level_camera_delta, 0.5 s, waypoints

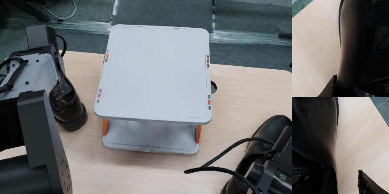R 261 633 159, 38 91 20, 71 -15 -69, 42. L -254 636 375, -37 91 21, 68 11 72, 7. Camera 707, 0 85 52, 100 0 0

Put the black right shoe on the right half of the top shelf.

R502503511504497502458 L505446504501508498493
